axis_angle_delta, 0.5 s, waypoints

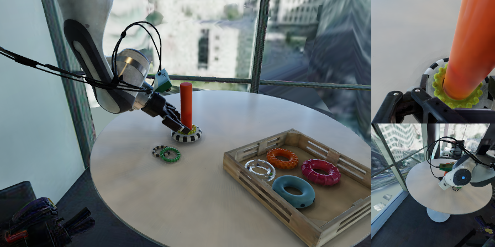R 676 151 41, 67 -38 -64, -50 -87 0, 81. Camera 203 -438 458, 55 69 -48, 78 -63 0

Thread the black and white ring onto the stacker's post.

position: -7.6 2.7 4.6; rotation: -0.01 0.04 -1.00 6.1; gripper: 7.1
